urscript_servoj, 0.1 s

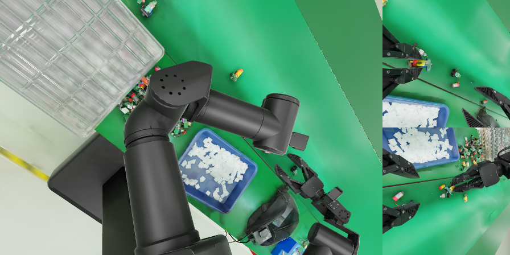R joints -11 -44 20 -110 0 29 70, 418 -140 130, 8 67 -74, 100 -9 3, 61. L joints -41 38 -55 -115 59 70 9, 413 29 91, 29 -44 -85, -83 -56 1, 20. Camera 127 495 758, 13 -40 -91, 73 -58 36
servoj([-0.1984, -0.7685, 0.3504, -1.9250, 0.0031, 0.5052, 1.2153]) # right
rq_move(110) # right
servoj([-0.7101, 0.6586, -0.9663, -2.0014, 1.0360, 1.2294, 0.1614]) # left
rq_move(207) # left

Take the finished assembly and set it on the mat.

servoj([-0.3146, -0.7278, 0.4523, -1.8136, 0.0439, 0.4279, 1.2855]) # right
rq_move(113) # right
servoj([-0.8459, 0.6429, -1.1255, -1.9552, 0.8894, 1.1646, -0.0662]) # left
rq_move(255) # left
